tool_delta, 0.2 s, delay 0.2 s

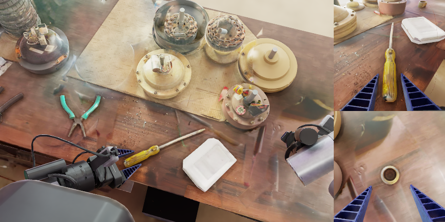R 398 899 241, 31 88 36, 76 0 -66, 79. L -97 951 224, 79 45 42, 47 0 -88, 46. Camera 972, 0 93 37, 100 0 0

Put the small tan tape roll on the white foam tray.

R501500507500500500501 L504500492500500501501
